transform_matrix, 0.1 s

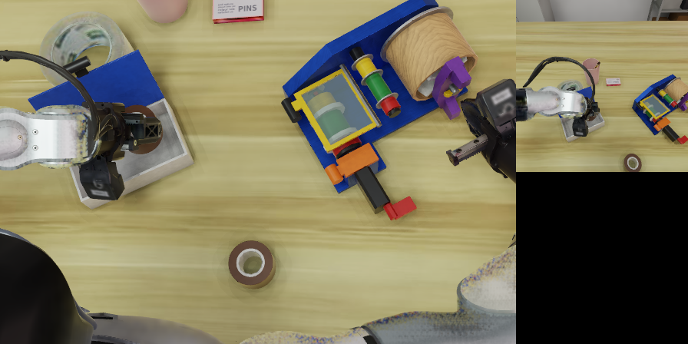R 330 -305 81, 74 43 -52, -50 86 0, 0. L 305 77 81, 40 -12 -91, -8 -99 10, 53. Camera 1 -204 877, 30 15 -94, 6 -99 -14
right matrix: -0.453 -0.502 0.737 0.330 -0.260 0.865 0.430 -0.305 -0.853 0.003 -0.522 0.081; gripper: 0.000
left matrix: 0.914 -0.082 0.397 0.305 -0.035 -0.992 -0.125 0.077 0.404 0.100 -0.909 0.081; gripper: 0.053

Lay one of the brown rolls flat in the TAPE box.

right matrix: -0.453 -0.502 0.736 0.330 -0.259 0.865 0.430 -0.305 -0.853 0.004 -0.522 0.081
left matrix: 0.914 -0.086 0.397 0.306 -0.036 -0.991 -0.131 0.077 0.405 0.106 -0.908 0.075; gripper: 0.047
